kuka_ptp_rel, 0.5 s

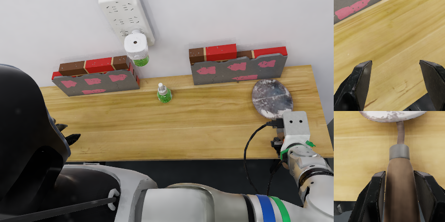R joints -6 -76 44 15 80 6 7, 231 -339 42, 58 6 -81, 8 -100 -2, 30. L joints 0 87 -44 -6 -62 -13 -8, 216 252 94, 66 -34 -67, -46 -89 0, 55. Camera -17 -189 717, 43 22 -88, 11 -97 -20

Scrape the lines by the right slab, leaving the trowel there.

R: PTP_REL {A1 0.22, A2 0.10, A3 0.03, A4 0.22, A5 -0.10, A6 -0.29, A7 0.17}
R: GRIP(0.0)
L: GRIP(55.9)
